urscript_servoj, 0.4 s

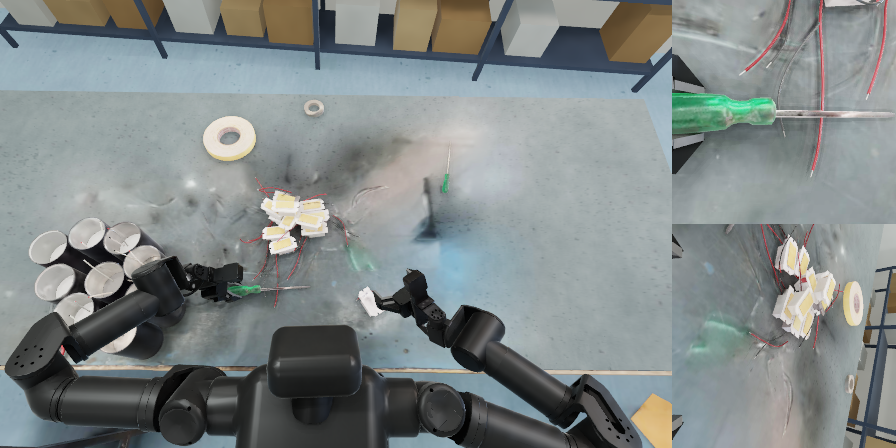R joints 82 -71 -59 -157 -74 21 -19, 315 -191 139, 70 46 -54, 54 -84 0, 107. L joints 56 92 36 -131 30 32 -45, 311 269 19, 3 -41 -91, -100 -9 0, 31. Camera 16 -32 1132, 43 -1 -90, 1 -100 1
servoj([1.4348, -1.2383, -1.0228, -2.7444, -1.2912, 0.3708, -0.3329]) # right
rq_move(0) # right
servoj([0.9826, 1.6122, 0.6208, -2.2877, 0.5299, 0.5651, -0.7834]) # left
rq_move(181) # left

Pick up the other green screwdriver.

rq_move(1) # right
servoj([0.9483, 1.5771, 0.6468, -2.3223, 0.5178, 0.6107, -0.8453]) # left
rq_move(255) # left
